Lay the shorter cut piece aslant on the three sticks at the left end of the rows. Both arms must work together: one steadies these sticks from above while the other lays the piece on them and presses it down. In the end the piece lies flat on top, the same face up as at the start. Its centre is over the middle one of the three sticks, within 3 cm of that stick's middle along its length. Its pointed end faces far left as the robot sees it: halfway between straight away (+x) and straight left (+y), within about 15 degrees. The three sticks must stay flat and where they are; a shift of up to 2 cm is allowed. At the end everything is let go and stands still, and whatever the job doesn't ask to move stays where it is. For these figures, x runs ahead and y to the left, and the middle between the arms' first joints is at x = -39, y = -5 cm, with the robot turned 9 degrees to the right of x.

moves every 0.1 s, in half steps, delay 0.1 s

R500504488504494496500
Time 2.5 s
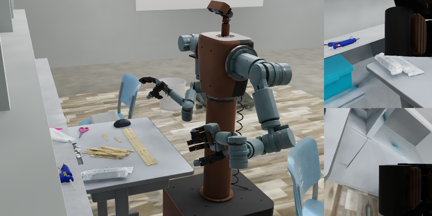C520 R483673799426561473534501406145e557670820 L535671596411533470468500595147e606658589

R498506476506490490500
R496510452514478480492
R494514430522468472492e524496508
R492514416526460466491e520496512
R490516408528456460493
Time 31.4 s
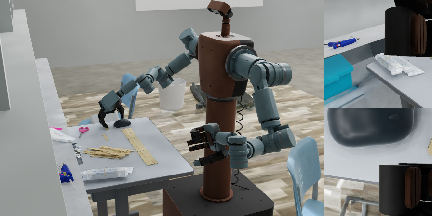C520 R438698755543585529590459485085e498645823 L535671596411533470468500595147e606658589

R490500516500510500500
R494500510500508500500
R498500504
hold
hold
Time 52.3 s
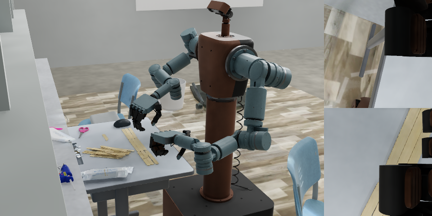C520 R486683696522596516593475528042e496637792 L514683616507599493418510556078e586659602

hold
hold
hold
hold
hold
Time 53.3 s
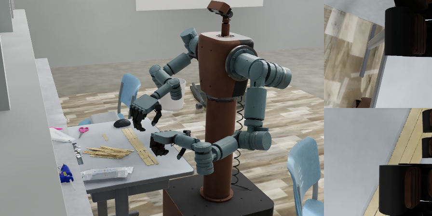C520 R486684696522596516593474528042e497638792 L514683616507599493418510556078e587659601

hold
hold
hold
hold
hold
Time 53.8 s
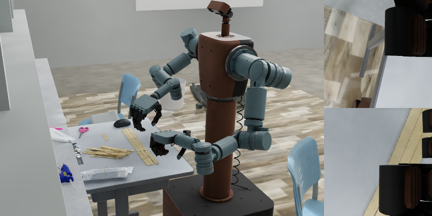C520 R486684696522596516593474528042e497638792 L514683616507599493418510556078e587659601

done
